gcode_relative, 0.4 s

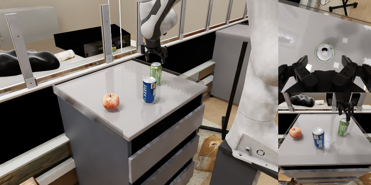R 570 -143 145, 8 -28 -96, -96 -27 0, 85. Camera -137 694 545, 62 -62 -48, -71 -70 0

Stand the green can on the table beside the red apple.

G91 G1 X2.5 Y-9.3 Z-36.7 A0.0 B0.0 C0.0 S85.0
